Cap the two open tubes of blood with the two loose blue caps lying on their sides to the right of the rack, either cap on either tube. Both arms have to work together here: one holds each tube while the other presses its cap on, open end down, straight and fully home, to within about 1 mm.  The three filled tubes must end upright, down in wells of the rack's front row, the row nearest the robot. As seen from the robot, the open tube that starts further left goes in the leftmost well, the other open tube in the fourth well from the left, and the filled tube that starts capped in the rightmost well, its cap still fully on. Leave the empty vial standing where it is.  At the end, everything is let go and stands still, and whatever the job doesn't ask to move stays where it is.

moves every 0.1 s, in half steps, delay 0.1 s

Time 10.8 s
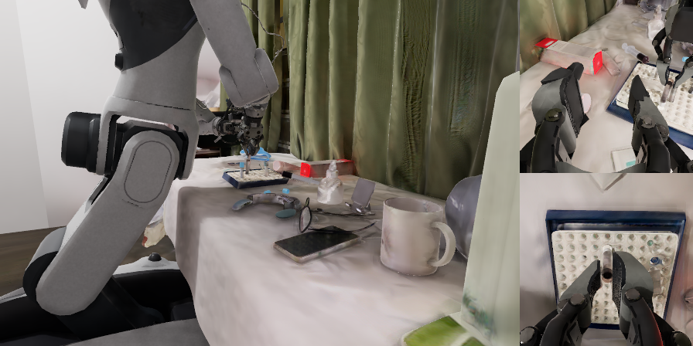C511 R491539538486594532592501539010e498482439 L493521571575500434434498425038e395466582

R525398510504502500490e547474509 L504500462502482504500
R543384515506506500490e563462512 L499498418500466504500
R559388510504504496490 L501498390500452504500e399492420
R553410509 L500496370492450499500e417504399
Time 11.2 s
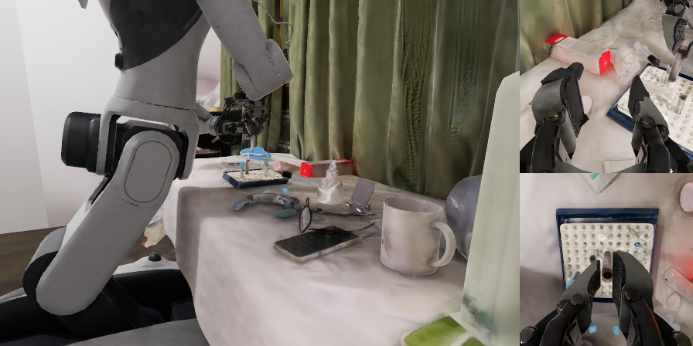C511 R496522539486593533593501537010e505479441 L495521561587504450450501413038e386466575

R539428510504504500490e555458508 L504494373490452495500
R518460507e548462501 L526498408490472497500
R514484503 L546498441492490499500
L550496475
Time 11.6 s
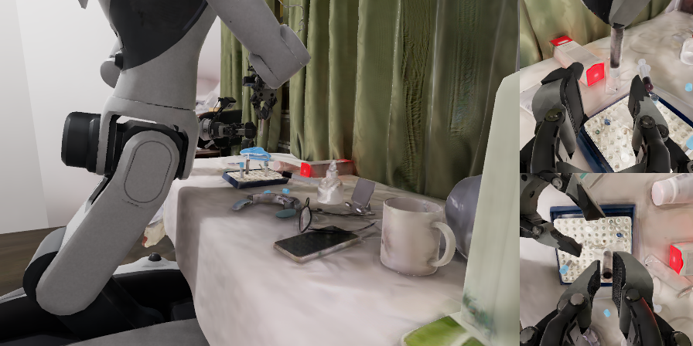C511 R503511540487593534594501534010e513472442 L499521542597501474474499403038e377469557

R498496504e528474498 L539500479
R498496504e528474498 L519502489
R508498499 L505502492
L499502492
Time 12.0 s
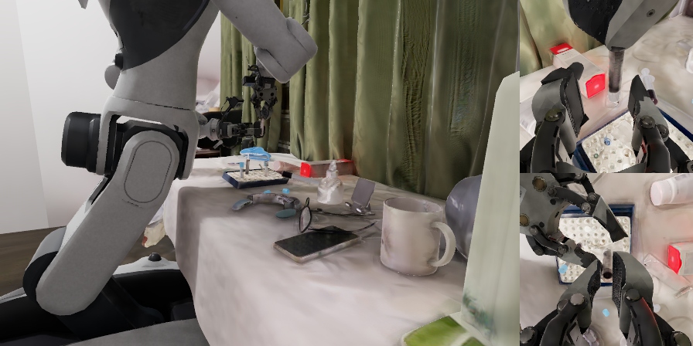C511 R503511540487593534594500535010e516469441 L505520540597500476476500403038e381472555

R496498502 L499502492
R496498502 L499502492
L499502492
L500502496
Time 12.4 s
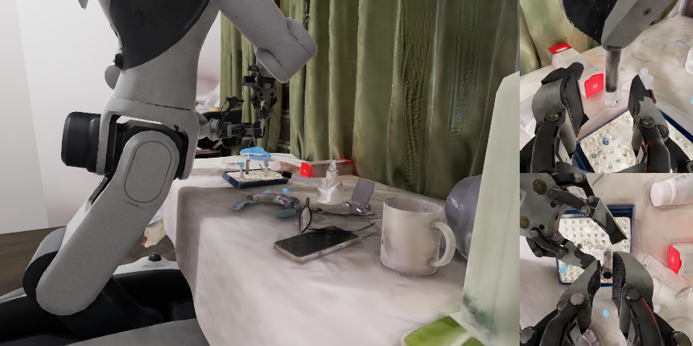C511 R503511540487593535594500535010e517469441 L505520539597500475475499403038e381472555

hold
hold
hold
hold
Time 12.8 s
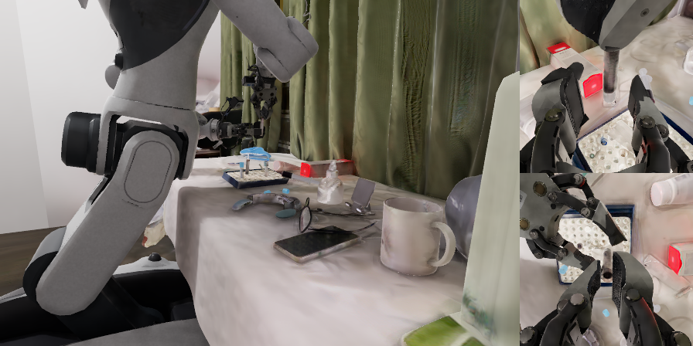C511 R503511540487593535594500535010e517469441 L505520539597500475475499403038e381472555

L500500500500498500462
L500500500500498500462
L500500498500500500475
L500500502500500500489
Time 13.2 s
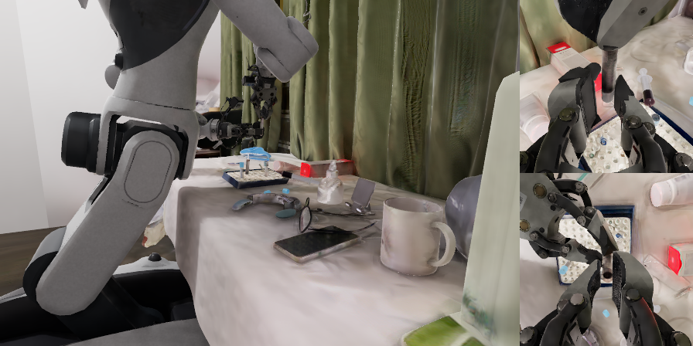C511 R503511540487593535594500535010e517469441 L505521538597500476476498403011e381472555

L500500502500500500489
L500500502500500500489
R500500500500500500520
R500498500500500500520
R510498469496506502516e529476476
R518496443490514505500e537470454
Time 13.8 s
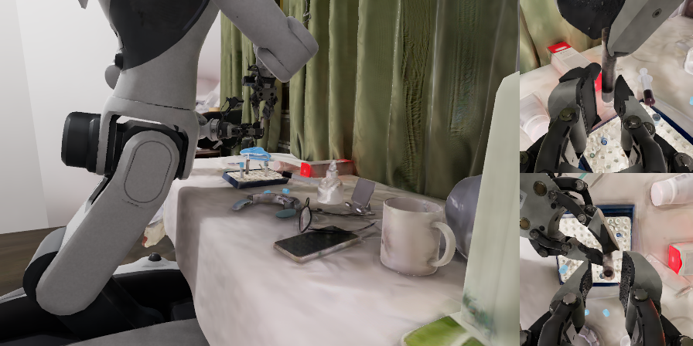C511 R502510539486593534594502534027e517468440 L505521539597500476476498403011e381472555

R530520414482528505500
R520542403479540509500
R509558393475546512500
R507560395475546510500e508492431
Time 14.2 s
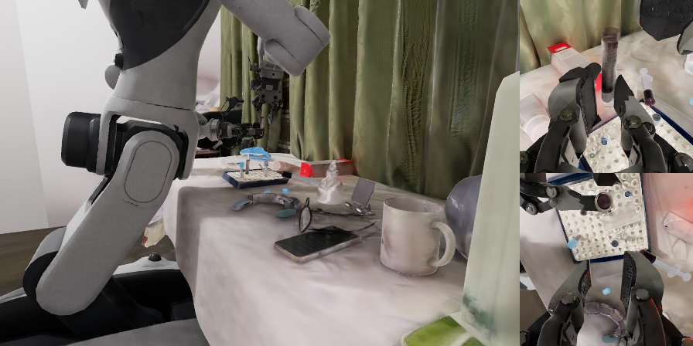C511 R506515522487596525599510511028e521466429 L505521539597500476476498403011e381472555

R505562397474546508500e512484435
R511564395472546506500
R507564397474548506500
R505566395474548504500
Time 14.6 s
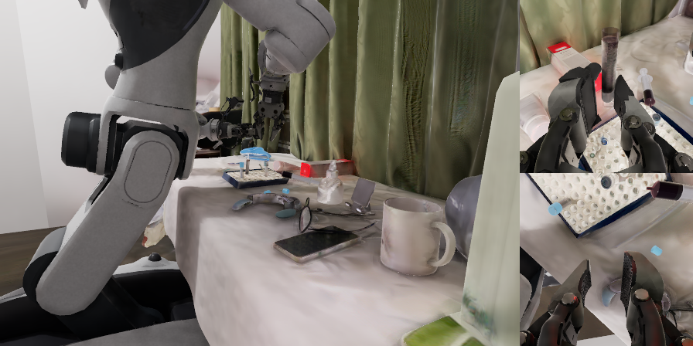C511 R507529500488599510594514470028e521465415 L505521539597500476476498403011e381472555

R503570400474546502500e497488450
R502574406474546500500e499486460
R507584427474544498500
R507594451476544498500
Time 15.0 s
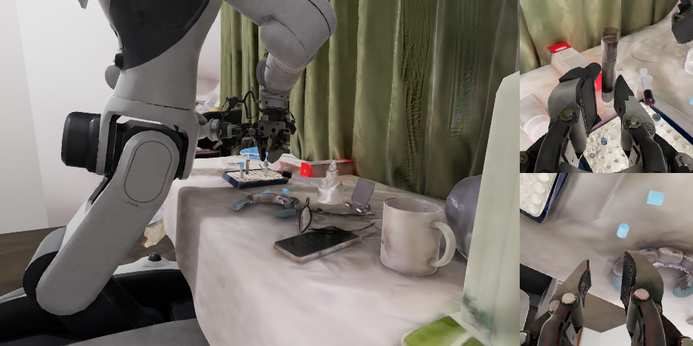C511 R507541484489599498581508442028e519465408 L505521539597500476476498403011e381472555

R499578478484530497500
R496554494490518499500
R496526502496508500500
R500510504e505498508
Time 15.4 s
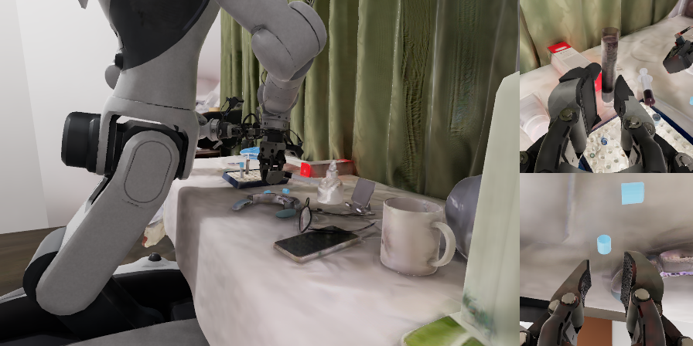C511 R508555479489599489568500427028e515470410 L505521539597500476476498403011e381472555

R502502504e508494505
R504500502
hold
hold
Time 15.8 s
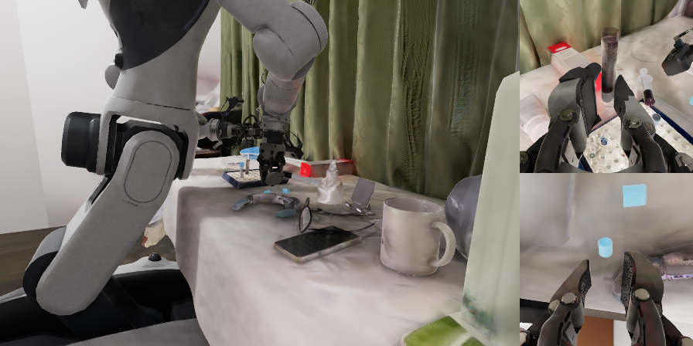C511 R507555479489599489568500427028e516469411 L505521539597500476476498403011e381472555

hold
R502506502
R502512504
R498512502
R498512502
R498512502
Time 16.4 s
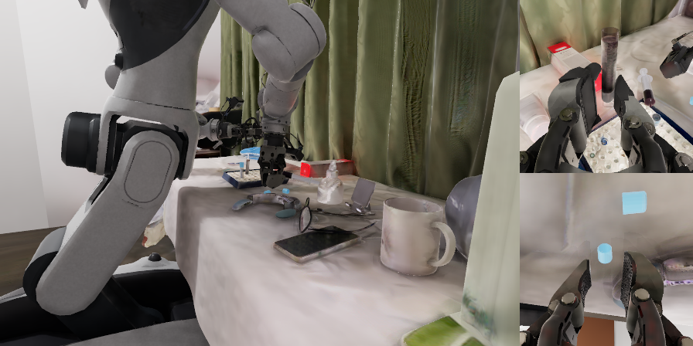C511 R508557479489599489568500427028e515470411 L505521539597500476476498403011e381472555

R498512502
R498512502
R498514502e504498506
R498512502e504496506
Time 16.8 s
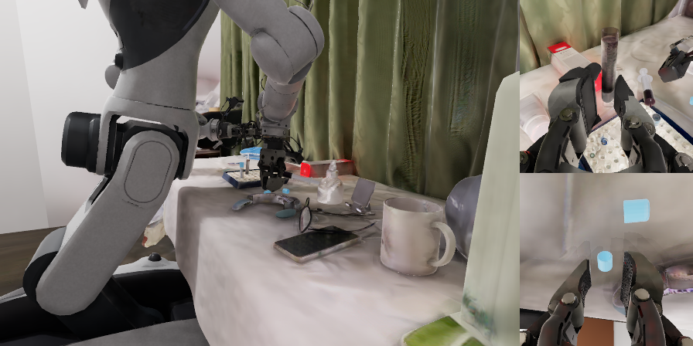C511 R508560480489599489568500427028e515471412 L505521539597500476476498403011e381472555

R500508500
R500508500
R498508500
R496508498
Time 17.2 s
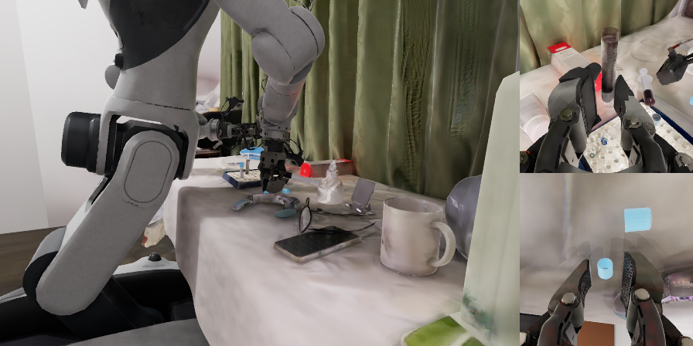C511 R508562480489599489568499426028e515471413 L505521539597500476476498403011e381472555

R496508500
R496508500
R500500500
R500500500
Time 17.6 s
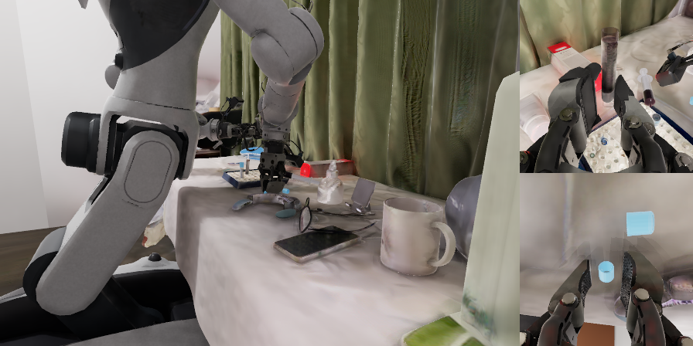C511 R508562480489599489568500426028e515471413 L505521539597500476476498403011e381472555

hold
hold
hold
R500498500
R500498500500500500471
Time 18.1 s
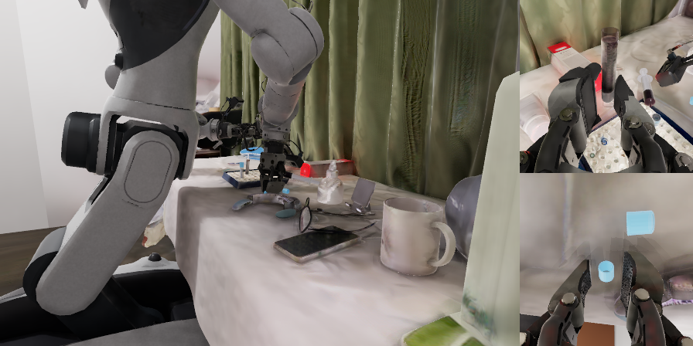C511 R508562480489599489568500426028e515471413 L505521539597500476476498403011e381472555

R500498500500500500471
R500498500500500500483
R500500500500500500487
R500500500500500500487
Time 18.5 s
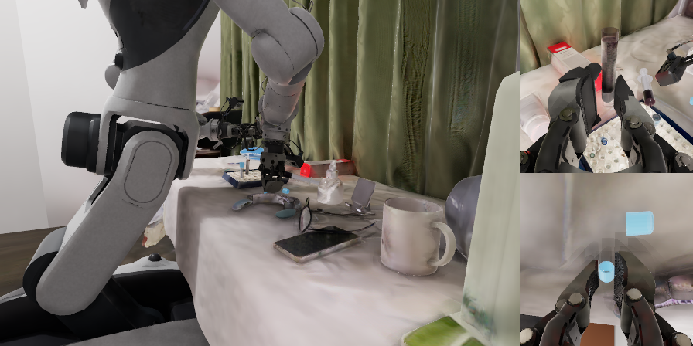C511 R508562480489599489568500426014e515471413 L505521539597500476476498403011e381472555

R498500500500500500487
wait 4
R500476500502500500490
R500454500506498500490
R504422506532484500490
R507398510556472500490
R503396522566468496490
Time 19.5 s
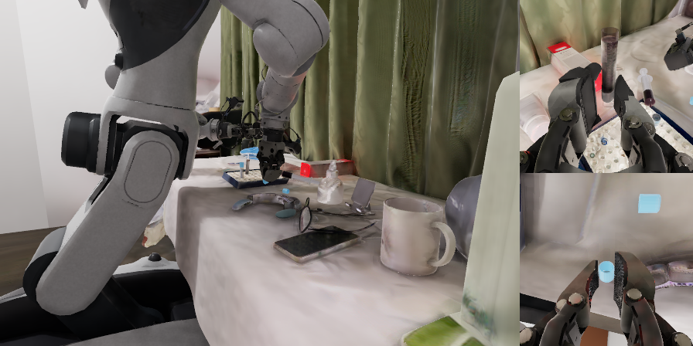C511 R507550483488599505574512434014e516467405 L505521539597500476476498403011e381472555

R500406538566468492490
R496412558567470490490
R498416566567472486490
R495420572567474480490
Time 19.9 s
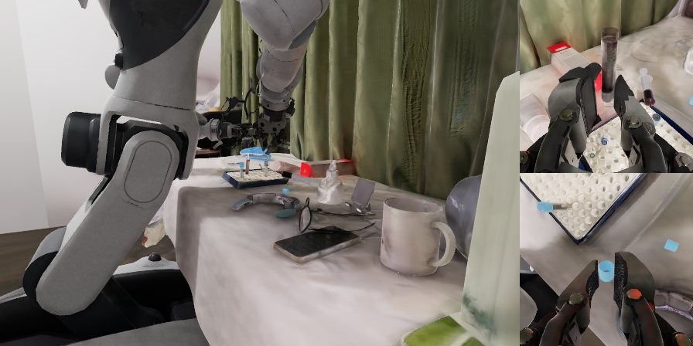C511 R507531494488586550588532466014e511459386 L505521539597500476476498403011e381472555

R495422576567476476490e472502476
R491424577566478474490e473516490
R493426579568482474490
R491436585566486472490
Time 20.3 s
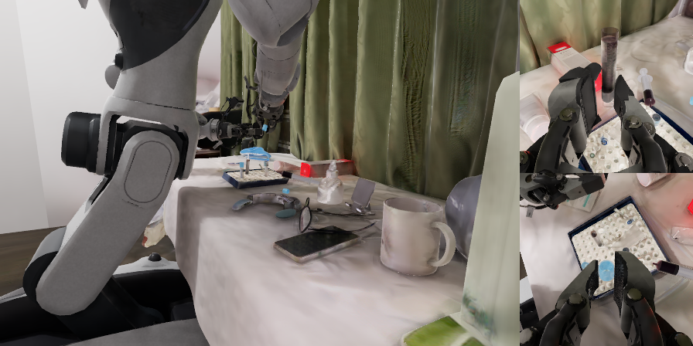C511 R506513511489553584597523498013e507459383 L505521539597500476476498403011e381472555

R492444591564490470490
R487470573545494479490
R489494553527496488490
R496504526512498495490
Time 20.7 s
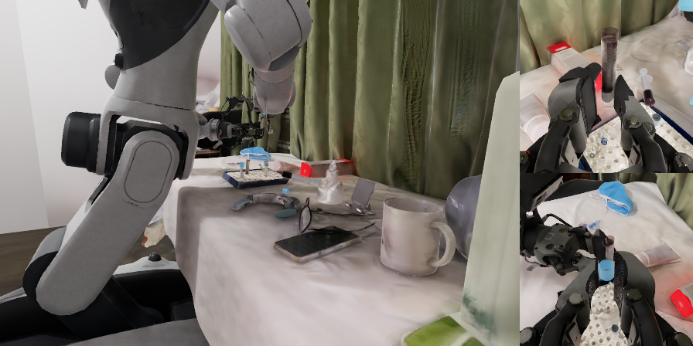C511 R504503527490518598599503510013e505467389 L505521539597500476476498403011e381472555

R499506510
Re492506501
Re492506499
R502504500
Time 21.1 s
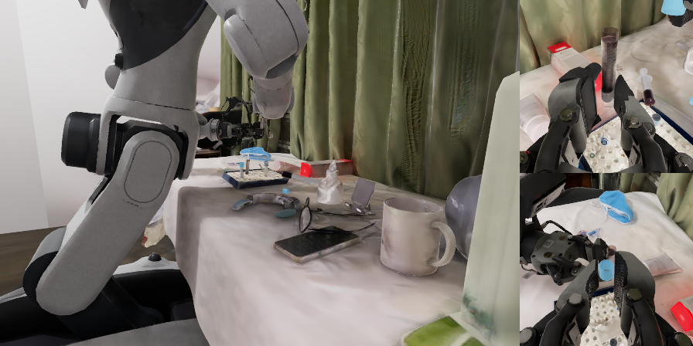C511 R503503529489515598599501511013e505470392 L505521539597500476476498403011e381472555

R502504500
hold
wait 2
R498496532
R496490562
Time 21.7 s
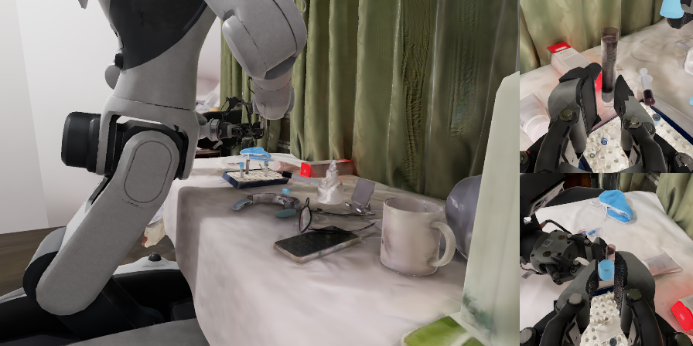C511 R504504530490516598599501510013e504471393 L505521539597500476476498403011e381472555

R496490562
R497498546
R499506522
R499502508
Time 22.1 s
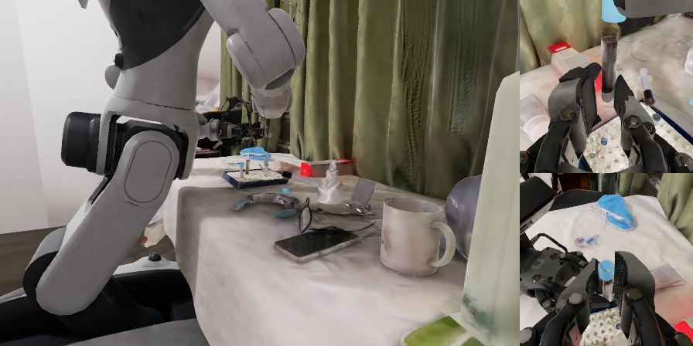C511 R503504540490515598599501510013e505475401 L505521539597500476476498403011e381472555

hold
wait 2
R500504502
R500506504
R500512502
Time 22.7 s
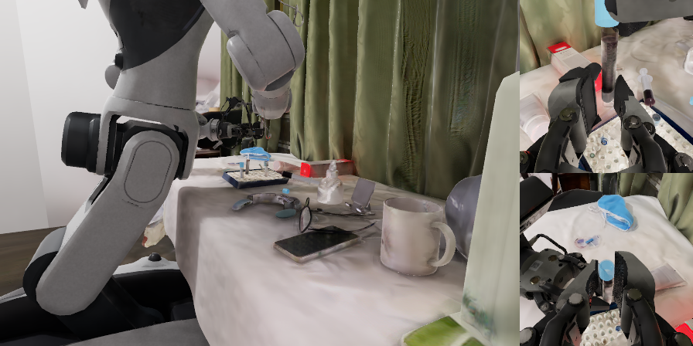C511 R503504540490515598599501510013e505475402 L505521539597500476476498403011e381472555

R498518500
R498516500
R500518500
R500516500
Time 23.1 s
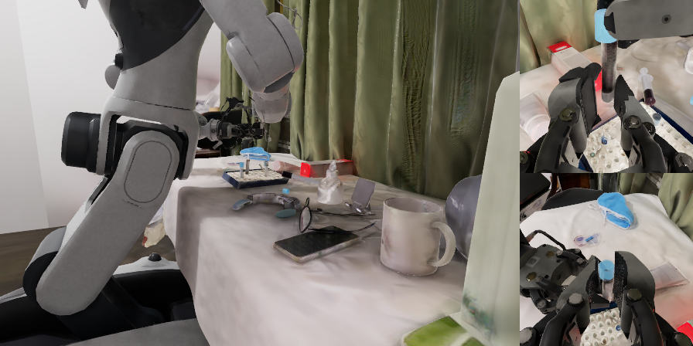C511 R503507541490515598599501510013e504476403 L505521539597500476476498403011e381472555

R500516498
R500516496
R500522496
R500520496
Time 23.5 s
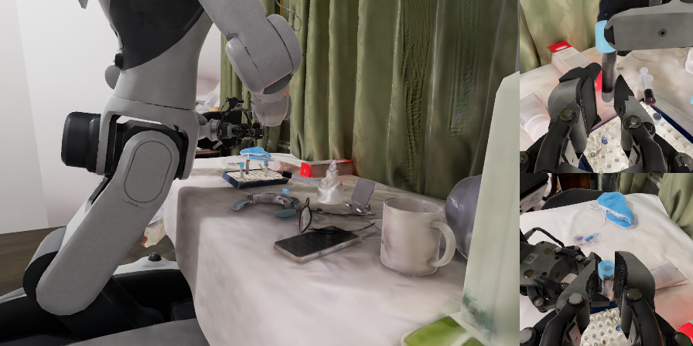C511 R503509541489514598599501511013e504476403 L505521539597500476476498403011e381472555

R500524494
R499526492
R499526492
R501524492 L502496498
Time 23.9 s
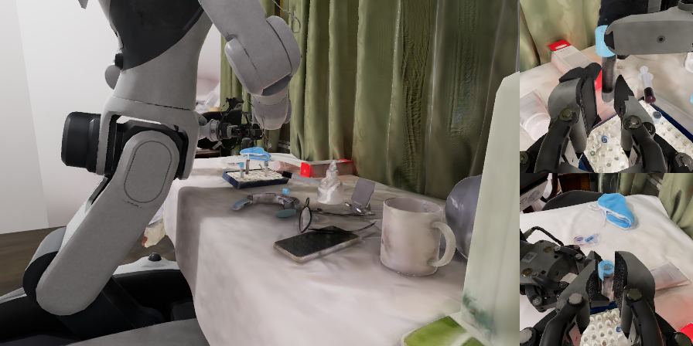C511 R503510541489513599599501511013e503477404 L505521539597501476476498403011e381472555

R501522492 L502494498
R501522492 L502494500
R501522492 L502494500
R501522492 L502494500
R501522492 L502496500
R501522492 L502496500
R501522492 L502496500
R502510496494502498514 L502496500
R502496500494502498513 L502496500
R500500498465496492510
